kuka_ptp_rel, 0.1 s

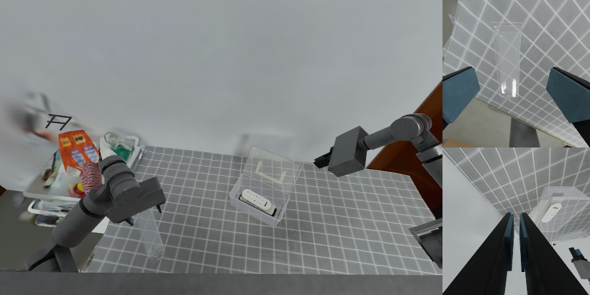R joints 144 -68 52 72 62 -83 -33, 522 -344 201, 25 44 -86, -88 48 0, 6. L joints -106 -97 140 -108 -4 122 -80, 363 244 133, 6 4 -100, 48 -88 0, 82. Torso joints 59. Base. Camera 73 -2 782, 66 0 -75, 1 -100 0

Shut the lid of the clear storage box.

R: PTP_REL {A1 -0.46, A2 -0.29, A3 -0.02, A4 -0.78, A5 -0.27, A6 0.86, A7 -0.59}
R: GRIP(5.5)
L: GRIP(81.4)
